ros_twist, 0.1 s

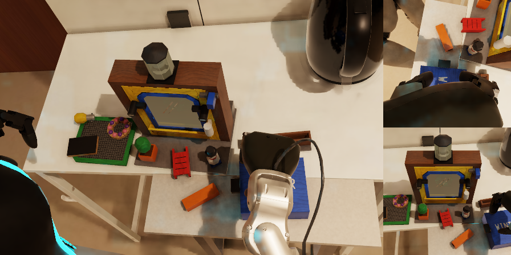R 260 -115 80, -9 44 -90, 96 27 4, 46, tips -31 56 128, -30 110 124, -56 44 54. L 213 268 167, -15 -31 -94, 92 -40 -1, 32, tips 7 67 131, 4 106 135, 43 41 59. Camera 22 -196 708, 44 27 -86, 21 -96 -20

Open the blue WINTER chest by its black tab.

right_twist: {linear: {x: -0.018, y: 0.026, z: -0.017}, angular: {x: 0.10, y: 0.13, z: -0.18}}
right_gripper: {position: 0.042}
right_thumb: {thumb_x: 0.000, thumb_y: 0.000, thumb_z: 0.000}
right_index: {index_x: 0.000, index_y: 0.000, index_z: 0.000}
right_middle: {middle_x: 0.000, middle_y: 0.000, middle_z: 0.000}
left_twist: {linear: {x: 0.005, y: 0.001, z: 0.001}, angular: {x: 0.01, y: -0.03, z: -0.01}}
left_gripper: {position: 0.029}
left_thumb: {thumb_x: 0.000, thumb_y: 0.000, thumb_z: 0.000}
left_index: {index_x: 0.000, index_y: 0.000, index_z: 0.000}
left_middle: {middle_x: 0.000, middle_y: 0.000, middle_z: 0.000}
